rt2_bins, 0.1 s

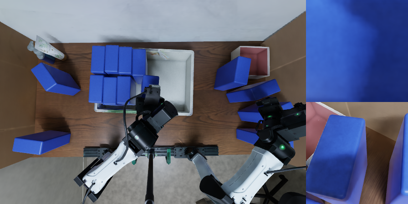R 294 -548 322, 48 -64 -61, -83 -55 -8, 92. L 346 3 312, 67 6 -74, -5 -99 -13, 68. Camera 289 -12 867, 6 0 -100, -1 -100 0

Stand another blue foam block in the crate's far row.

0 123 118 125 127 129 123 0 129 128 118 131 130 129 102
